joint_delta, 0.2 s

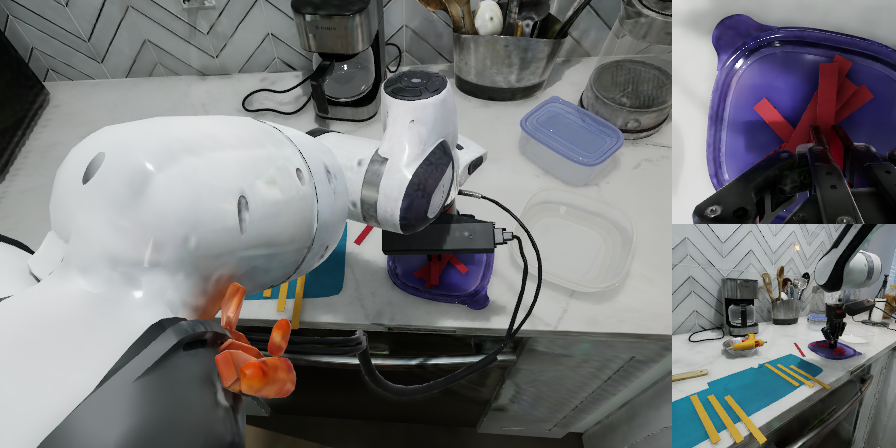R joints -13 -8 -5 -142 -8 137 -21, 440 -161 26, 0 -11 -99, -15 98 -11, 11. Camera 27 -191 702, 53 25 -81, 26 -96 -12

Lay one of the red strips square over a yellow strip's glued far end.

R533478530562524403579489
